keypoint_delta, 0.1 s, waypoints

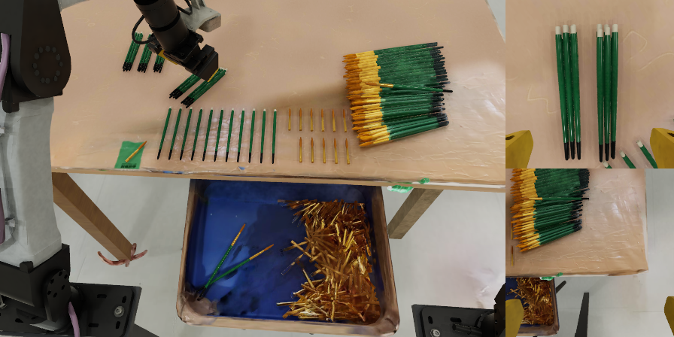R 381 251 329, 4 89 46, 100 0 -7, 94. L -144 498 565, 15 97 19, 79 -1 -61, 80. Camera 561, -3 84 53, 100 4 0

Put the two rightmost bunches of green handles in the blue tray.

L510531519495502504501501497
